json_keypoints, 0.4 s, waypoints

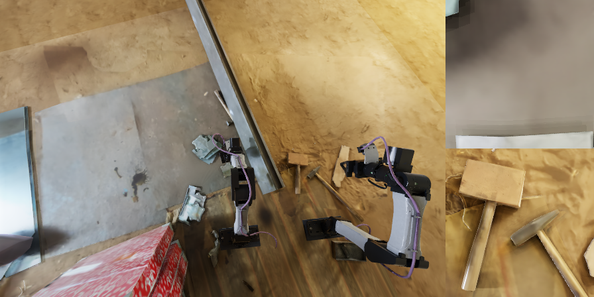R 270 -274 418, 45 0 -89, 0 -100 0, 90. L 464 224 57, 33 10 -94, 21 -98 -3, 88. Camera 147 304 1204, 30 -3 -95, -10 -100 0
{"right": {"points": [216.7, -274.1, 525.6, 270.6, -219.4, 418.4, 270.3, -329.0, 418.3]}, "left": {"points": [425.0, 212.4, 169.6, 475.8, 171.4, 55.3, 453.0, 277.1, 58.5]}}

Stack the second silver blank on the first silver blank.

{"right": {"points": [216.6, -274.1, 525.7, 270.5, -219.3, 418.4, 270.2, -328.9, 418.3]}, "left": {"points": [427.6, 349.7, 189.6, 451.6, 282.2, 78.8, 487.6, 385.7, 77.7]}}
